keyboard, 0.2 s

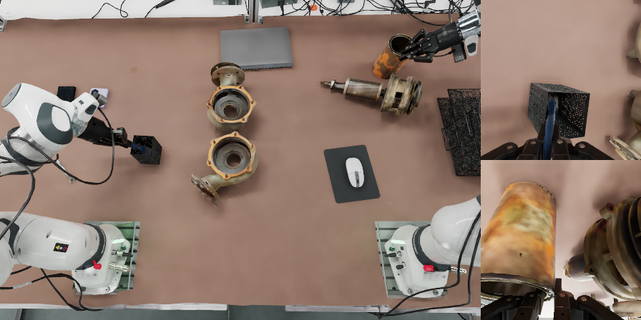R 584 891 710, -72 70 2, -2 1 -100, 15. L -403 894 366, 41 91 2, 91 -41 5, 10. Camera 1035, -2 95 32, 100 2 0

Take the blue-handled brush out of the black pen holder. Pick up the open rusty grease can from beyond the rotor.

R> x14 L> x10
